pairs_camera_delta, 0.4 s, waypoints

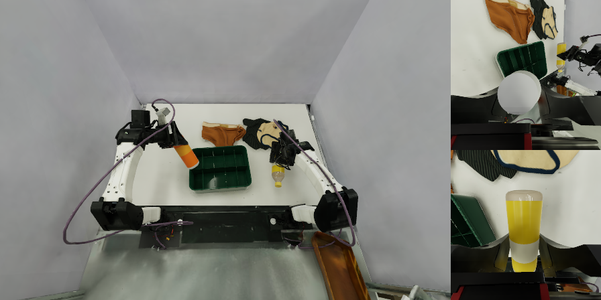R 265 59 937, 1 9 100, 99 15 -3, 57. L -196 -32 819, 59 -10 80, 79 -15 -60, 58. Camera 943, 0 -52 -85

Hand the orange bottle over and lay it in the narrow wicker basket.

R: position x=-47 y=+5 z=+46 rotation rx=+0.5 ry=-3.0 rz=-10.4 grip=-19 | L: position x=+69 y=-29 z=+6 rotation rx=+3.8 ry=+12.1 rz=+8.5 grip=-20
